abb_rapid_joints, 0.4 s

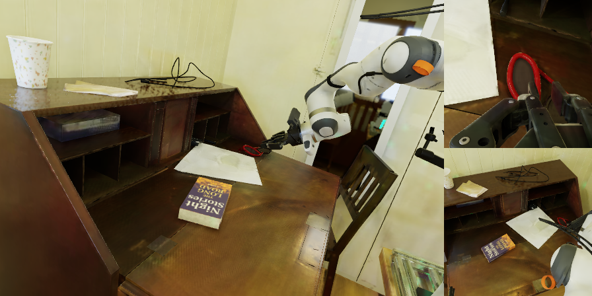R joints -53 47 1 -89 92 139 41, 573 -565 47, 85 -2 -53, 10 -97 20, 23. Camera 349 596 410, 31 -89 -34, -90 -39 19
MoveAbsJ [-53.3,47.0,1.2,-88.6,92.1,138.6,41.4], vmax, fine, tool0;
g_MoveTo 22.9;

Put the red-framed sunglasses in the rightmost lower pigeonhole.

MoveAbsJ [-51.2,55.1,1.6,-79.5,93.1,141.2,43.5], vmax, fine, tool0;
g_MoveTo 23.2;
